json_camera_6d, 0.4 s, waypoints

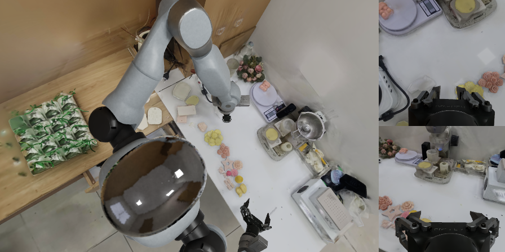R 310 356 1015, 42 -46 79, 79 61 -6, 102. L 182 -40 1113, 15 25 96, -1 97 -25, 35. Camera 1174, 14 -25 -96
{"right": {"position": [0.310, 0.356, 1.015], "rotation": [0.448, -0.647, -0.616, 0.791, 0.609, -0.064], "gripper": 0.102}, "left": {"position": [0.182, -0.040, 1.113], "rotation": [0.989, -0.027, -0.148, -0.011, 0.967, -0.254], "gripper": 0.035}}

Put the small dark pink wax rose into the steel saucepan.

{"right": {"position": [0.310, 0.356, 1.015], "rotation": [0.448, -0.647, -0.616, 0.791, 0.609, -0.064], "gripper": 0.102}, "left": {"position": [0.183, 0.128, 1.112], "rotation": [0.963, -0.013, -0.268, -0.060, 0.963, -0.264], "gripper": 0.036}}
